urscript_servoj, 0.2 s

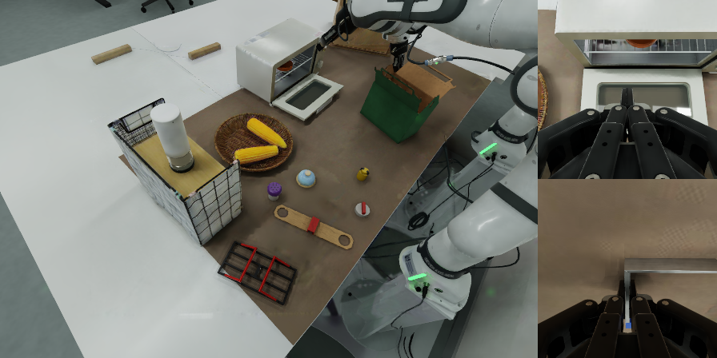R joints -3 25 7 -104 -4 103 -4, 522 -343 15, -42 -7 -91, 18 -98 -1, 5. L joints -28 10 6 -101 16 141 -33, 700 158 259, 55 3 -84, 5 -100 -1, 0. Camera 241 956 716, 35 -45 -82, -73 -68 6
servoj([-0.0545, 0.4383, 0.1156, -1.8147, -0.0709, 1.7973, -0.0684]) # right
rq_move(239) # right
servoj([-0.4925, 0.1708, 0.1069, -1.7679, 0.2846, 2.4637, -0.5823]) # left
rq_move(255) # left

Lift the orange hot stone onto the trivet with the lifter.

servoj([-0.0534, 0.4085, 0.1172, -1.7831, -0.0707, 1.7284, -0.0702]) # right
rq_move(255) # right
